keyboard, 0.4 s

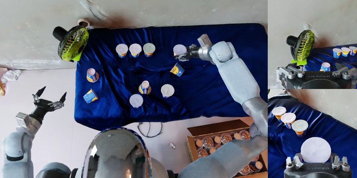R 250 1039 678, -45 75 48, 73 0 69, 68. L -355 950 421, 27 31 91, 96 -2 -28, 104. Camera 1159, 0 91 41, 100 0 0

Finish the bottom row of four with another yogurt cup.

R> a30 f13 w30 q1 x31
